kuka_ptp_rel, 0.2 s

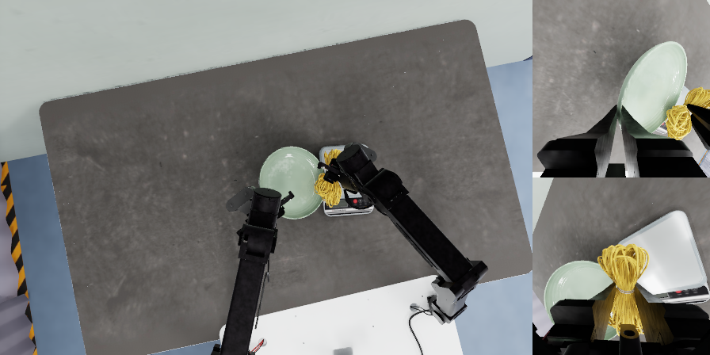R joints 27 120 113 -61 -6 63, 437 -75 114, 23 25 -94, -56 -76 -34, 30. L joints -24 107 100 -62 2 -49, 396 116 139, 26 -16 -95, 37 -89 25, 6. Camera 419 116 1171, 5 -1 -100, -23 -97 0

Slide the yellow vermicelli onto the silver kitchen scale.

R: PTP_REL {A1 -1.72, A2 -1.61, A3 -3.58, A4 0.50, A5 1.78, A6 -4.44}
R: GRIP(0.0)
L: GRIP(0.0)
